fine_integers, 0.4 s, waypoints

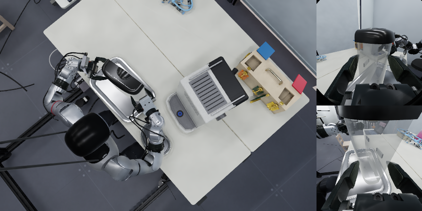R 262 55 136, 16 96 -24, 99 -17 -1, 63. L 229 215 176, 58 -79 19, -81 -59 2, 68. Camera 163 -183 1356, 10 11 -99, 74 -67 0
26163,5523,13625,-15310,-12790,-11779,6322,22925,21517,17589,14806,-7263,17679,6771

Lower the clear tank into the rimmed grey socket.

26215,5071,17353,-15313,-12777,-11881,2327,23192,21036,21630,14564,-7334,17820,2660
